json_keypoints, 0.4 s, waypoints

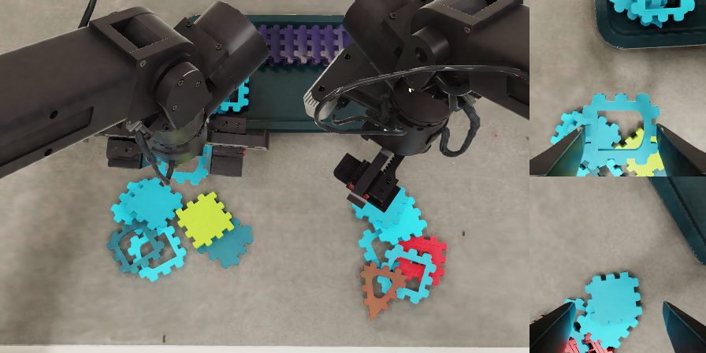R 259 -111 63, -4 10 -99, 82 -57 -9, 66. L 266 98 69, 16 6 -99, -6 -100 -7, 52. Camera -9 12 701, 37 0 -93, 0 -100 0
{"right": {"points": [263.2, -122.5, 181.8, 223.8, -86.2, 66.3, 293.7, -135.1, 58.8]}, "left": {"points": [247.0, 91.3, 187.5, 264.3, 62.5, 66.9, 268.4, 134.2, 71.8]}}

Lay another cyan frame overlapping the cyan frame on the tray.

{"right": {"points": [251.5, -139.8, 182.1, 204.4, -110.7, 67.3, 281.0, -147.6, 58.4]}, "left": {"points": [309.5, 41.1, 184.3, 328.0, 27.4, 62.7, 329.7, 87.7, 71.4]}}
